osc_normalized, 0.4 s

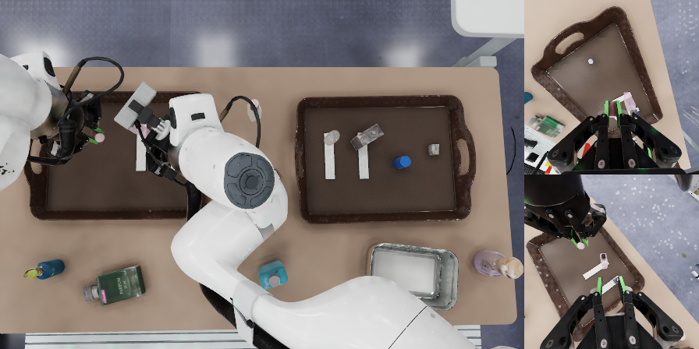R 618 194 133, 36 56 -75, 84 -54 0, 38. L 619 328 115, -1 -2 -100, 87 -49 0, 18. Camera 465 13 854, 10 -3 -99, 0 -100 3

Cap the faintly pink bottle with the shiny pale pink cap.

[0.062, 0.227, -0.126, 0.016, 0.000, 0.050, 0.14, 0.070, -0.088, 0.117, -0.316, 0.172, 0.001, 1.00]
